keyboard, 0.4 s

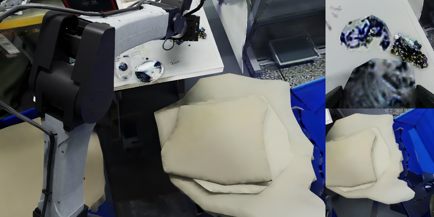R 306 247 162, 8 88 47, 98 1 -18, 98. L 4 490 538, 10 73 68, 99 1 -15, 74. Camera 568, -9 88 47, 100 10 0

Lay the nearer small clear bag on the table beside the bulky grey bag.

L> a10 f3 s43 k1 q1 x2
